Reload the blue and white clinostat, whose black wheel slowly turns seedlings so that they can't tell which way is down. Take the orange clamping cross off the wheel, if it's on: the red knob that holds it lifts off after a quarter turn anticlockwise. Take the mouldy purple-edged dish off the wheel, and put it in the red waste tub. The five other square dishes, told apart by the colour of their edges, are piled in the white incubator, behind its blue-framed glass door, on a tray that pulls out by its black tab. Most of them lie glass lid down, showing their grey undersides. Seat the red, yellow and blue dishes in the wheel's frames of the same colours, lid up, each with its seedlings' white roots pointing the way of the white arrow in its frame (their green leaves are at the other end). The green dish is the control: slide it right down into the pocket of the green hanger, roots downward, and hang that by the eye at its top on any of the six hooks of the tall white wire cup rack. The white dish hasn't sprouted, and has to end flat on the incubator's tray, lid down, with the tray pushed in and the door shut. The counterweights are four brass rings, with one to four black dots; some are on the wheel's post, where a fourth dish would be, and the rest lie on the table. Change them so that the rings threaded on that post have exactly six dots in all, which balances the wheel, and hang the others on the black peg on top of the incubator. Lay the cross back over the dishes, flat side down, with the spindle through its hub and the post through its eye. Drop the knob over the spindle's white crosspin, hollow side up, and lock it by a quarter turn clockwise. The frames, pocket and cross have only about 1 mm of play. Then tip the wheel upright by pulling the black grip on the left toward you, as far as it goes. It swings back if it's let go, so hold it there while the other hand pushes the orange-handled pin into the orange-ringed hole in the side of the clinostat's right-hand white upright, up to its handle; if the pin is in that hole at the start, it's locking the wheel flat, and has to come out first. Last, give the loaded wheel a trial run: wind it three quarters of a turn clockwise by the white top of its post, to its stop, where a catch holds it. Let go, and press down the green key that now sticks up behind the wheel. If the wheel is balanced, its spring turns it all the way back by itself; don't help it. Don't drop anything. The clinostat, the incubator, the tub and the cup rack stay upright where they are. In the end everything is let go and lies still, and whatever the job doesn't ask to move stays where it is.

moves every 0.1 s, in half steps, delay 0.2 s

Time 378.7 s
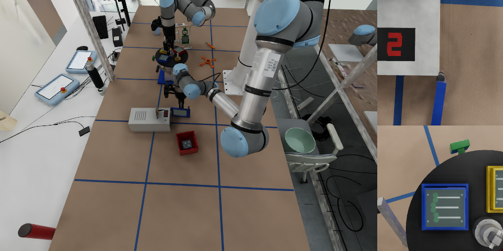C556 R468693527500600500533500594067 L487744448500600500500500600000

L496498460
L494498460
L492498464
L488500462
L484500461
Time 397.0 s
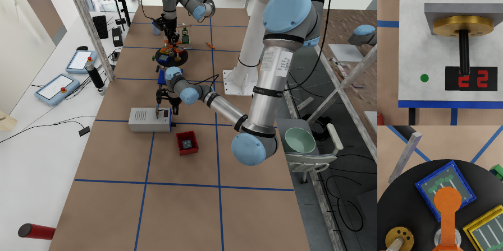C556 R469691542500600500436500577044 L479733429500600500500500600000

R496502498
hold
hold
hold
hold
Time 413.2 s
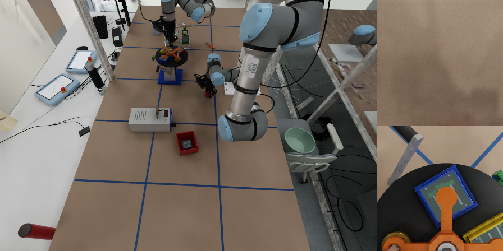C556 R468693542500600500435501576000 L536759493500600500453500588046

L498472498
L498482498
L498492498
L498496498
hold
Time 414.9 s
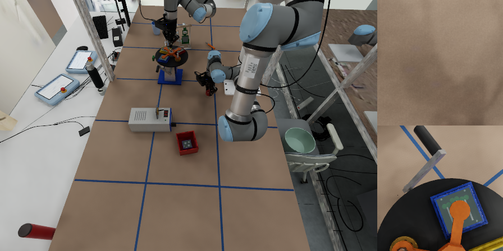C556 R468691537491599486419501559000 L536755493500600500453500588046

R559422439448404558500
R576402445447402564500
R592382454447402570500
R607366465445404576500
R621352479445408578500
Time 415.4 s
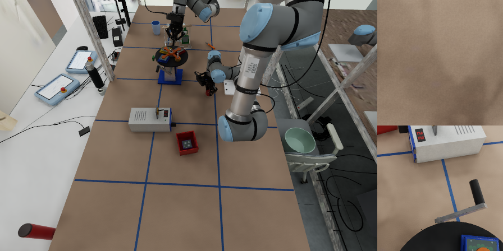C556 R475680527479586454402485516000 L536755493500600500453500588046

R632344492445414580500
R638340506447422580500
R639342518449430578500
R635350528453440574500
R626362535457448568500
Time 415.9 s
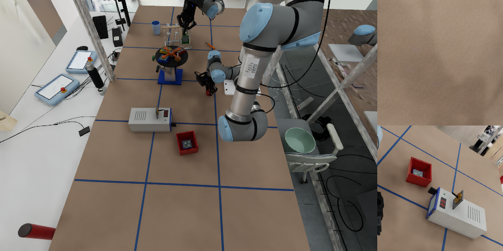C556 R493658525478559422418446483000 L536755493500600500453500588046

R612378537462458560500
R594402534470466547500
R569428527477476535500
R545454520487486523500
R526474511493492512500
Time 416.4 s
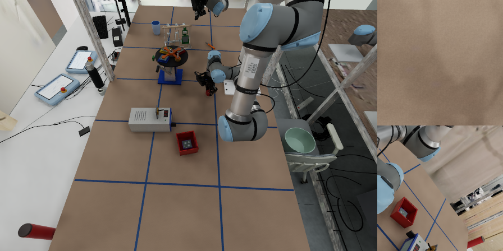C556 R510639530483535408444420480000 L536755493500600500453500588046

R514488507496496506500
R508496504
R506500502
R504500500
hold
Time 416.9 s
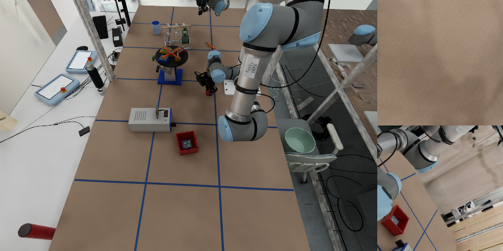C556 R513635531484531406449416481000 L536755493500600500453500588046

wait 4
L498498504
L493494514506504502490
L487486529512508501490
L478476547522512505490
L467462565530516507490
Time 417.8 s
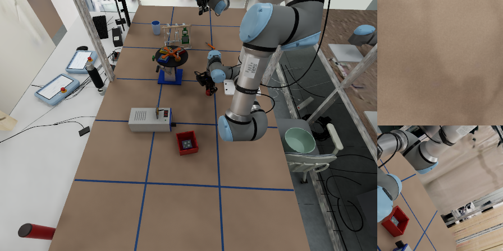C556 R513635531484531406449416481000 L536754494500600501453499588046

L458446584540522510490
L450430596549528514490
L445410608557532518490
L441392615563536521490
L437370617567540527490
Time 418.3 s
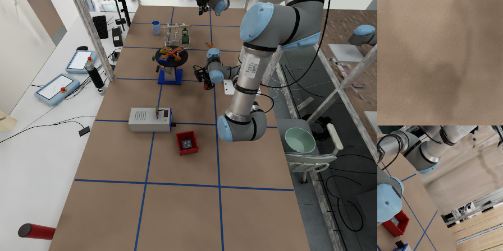C556 R513635531485531406449416481000 L530747506497598521464479591046

L437350615571544533490
L438328607576546539490
L444310596578548545490
L449294582578548549490
L459282564578548555490
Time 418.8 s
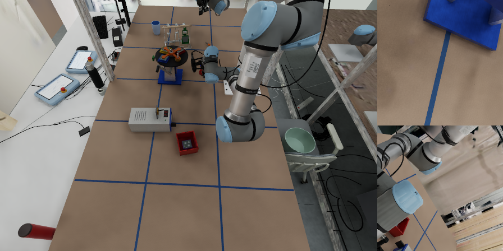C556 R513635531485531406449416481000 L521725524491582557490443581046

L468274545579546559490
L477270525579546565490
L488272505577542567490
L497278486575540569490
L507288470573536569490
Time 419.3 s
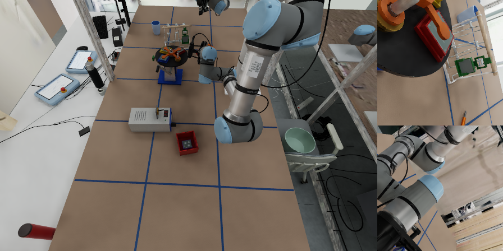C556 R513635531484531406449416481000 L516691533490548587528417549046

L514300455569532567490
L522318443565528565490
L525336435559524562490
L527358433552520556490
L527380433546516550490
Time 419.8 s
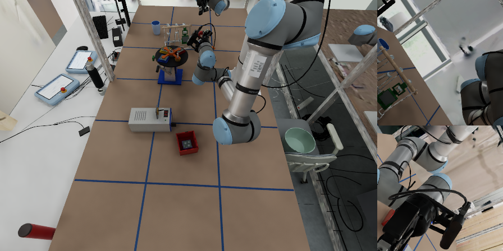C556 R513635531484531406449416481000 L518660528497510599562422510046

L523402439540514542490
L520424447531510535490
L514448461523508525490
L509468474515504517490
L503482484508502510490
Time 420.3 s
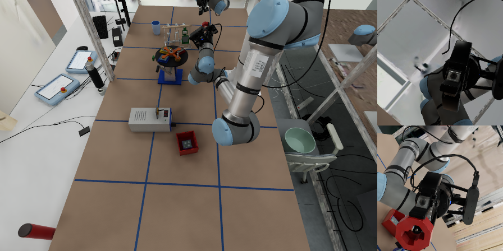C556 R513635531484531406449416481000 L522644520505489599578438489046

L500492492504500506490
L498498496
hold
hold
hold
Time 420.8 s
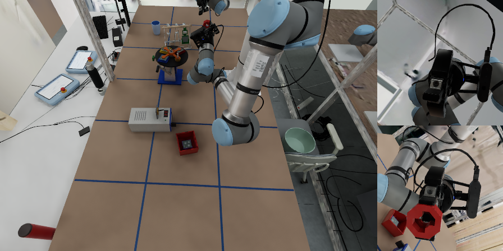C556 R513635531484531406449416481000 L523642518506485599580442486046

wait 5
L500488502506504504490
L498462508520508511490
L499438514535514521490
L499432514537516522490
L498446510531512519490
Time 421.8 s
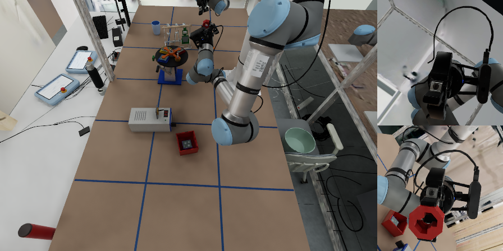C556 R513635531484531406449416481000 L522640518508481598582445483046

L500464506521508513490
L500480504512504507490
L502490502506502504490
L502494502
L502496502
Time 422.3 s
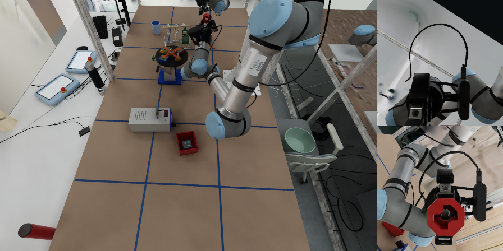C556 R513635531484531406449416481000 L522633519515469594585455472046

hold
hold
hold
hold
hold
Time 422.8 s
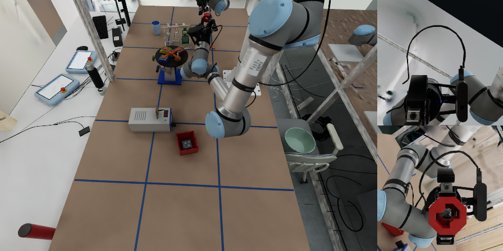C556 R513635531484531406449416481000 L522633519515469594585455471046

R504500498500500500540
R508498494500500500540
R512496490500500500540
R515494487500500500540
R515492485500500500540
R515492485500500500533
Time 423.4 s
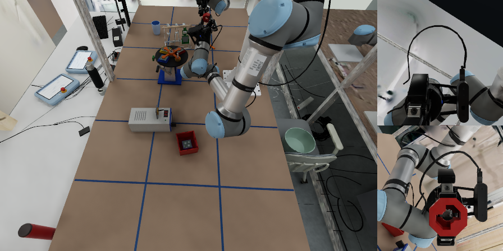C556 R514635531484531406449416480030 L522633520515469594585455472046

R521490479500500500524
R525488475500500500523
R529486473498500500510
R525488475
R525488477
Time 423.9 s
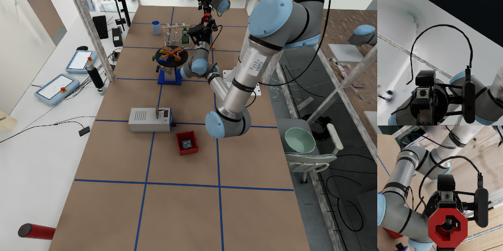C556 R516634528484531406449416480064 L522633520515469594585455472046

R523488477
R523488479
R521488479
R521490481
R517492483
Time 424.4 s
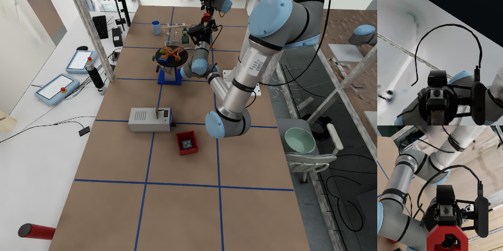C556 R520633525484531406449416481064 L522633520515469594585455472046

R511496484
R507498484
R503500484
R501502484
R499504484
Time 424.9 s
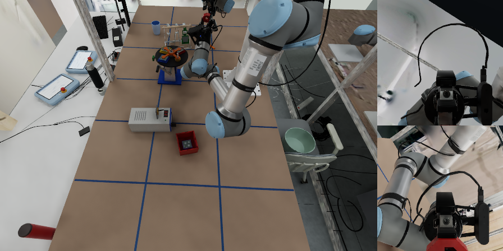C556 R522632522484531406449416481064 L522633520515469594585455472046

R499504484
R499504486
R499504488
R499504488
R500504490
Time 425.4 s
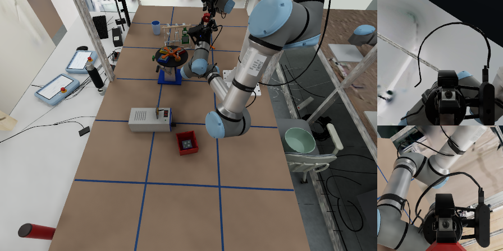C556 R521632520484531406449416481064 L522633520515469594585455472046

R500504490
R500504490
R500502490
R500502490
R500502490
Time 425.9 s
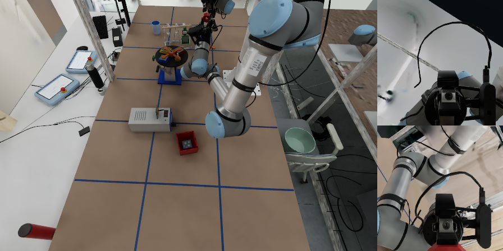C556 R521633519484531406449416481064 L522633520515469594585455472046

R500502490
R500504490
R500504490
R500504492
R500502494
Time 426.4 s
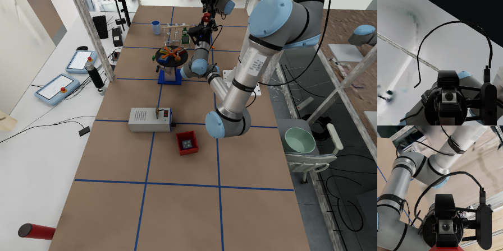C556 R521633518484531406449416481064 L522633520515469594585455472046

R500500494
R502500496
hold
R502500498500498498460
R500500500500500498460
